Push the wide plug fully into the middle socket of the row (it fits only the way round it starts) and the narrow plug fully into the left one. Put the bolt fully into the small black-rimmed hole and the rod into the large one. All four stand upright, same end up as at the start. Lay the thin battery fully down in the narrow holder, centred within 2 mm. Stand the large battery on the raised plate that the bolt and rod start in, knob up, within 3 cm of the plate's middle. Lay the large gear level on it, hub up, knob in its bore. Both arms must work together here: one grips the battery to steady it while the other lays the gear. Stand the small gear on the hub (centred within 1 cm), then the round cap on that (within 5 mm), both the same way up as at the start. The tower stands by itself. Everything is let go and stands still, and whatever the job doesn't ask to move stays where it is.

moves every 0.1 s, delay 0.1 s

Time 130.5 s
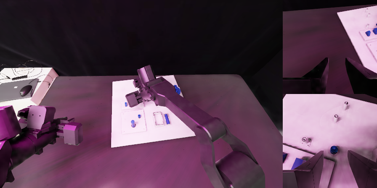C553 R496628345472578556589499545035 L435598297510563577599500487025

R496511507
R497510506
R498506504
R498504503
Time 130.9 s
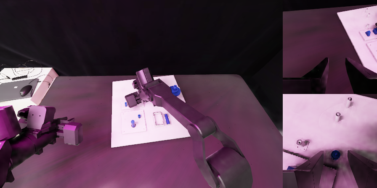C553 R495633347472578556589499545035 L435598297510563577599500487025

R499501502
hold
R500500500501500500471
R500500500501500500471
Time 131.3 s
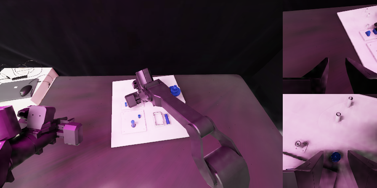C553 R495634348472578556589499545028 L435598297510563577599500487025

R499500500500500500485
R499499500500500500495
R500498500500500500495
R500500500500500500495
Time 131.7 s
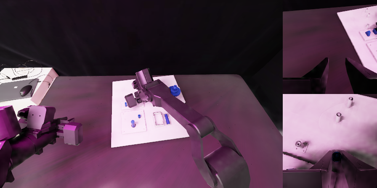C553 R494634348472577557589499545011 L435598297510563577599500486025

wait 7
R500498500
R500495500
R500486499
R501480499
R505467498
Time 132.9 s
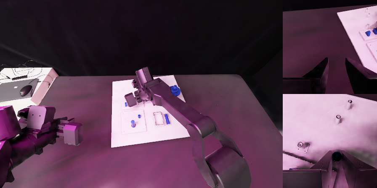C553 R494631348472578557589499545011 L435598297510563577599500486025

R509459497
R528461498500504500490
R543467499500508500490
R557477498499511500490
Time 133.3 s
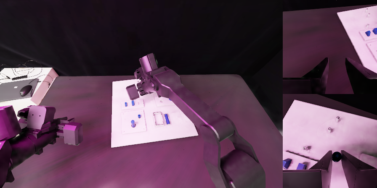C553 R501615347474577558591499542011 L435598297510563577599500486025

R562480496499511499490
R557480492500510500490
R553479490500509500490
R540482489500507500490
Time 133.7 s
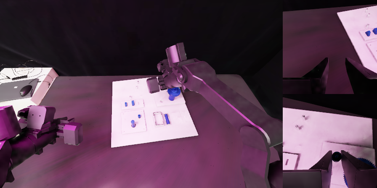C553 R525607346483578561596499528011 L435598297510563577599500486025

R530485490500505500490
R517495493
R509504497499502500490
R503507499
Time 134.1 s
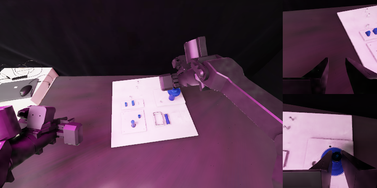C553 R536602343487578562598500521011 L435598297510563577599500486025

R500505499
R499503500
hold
hold
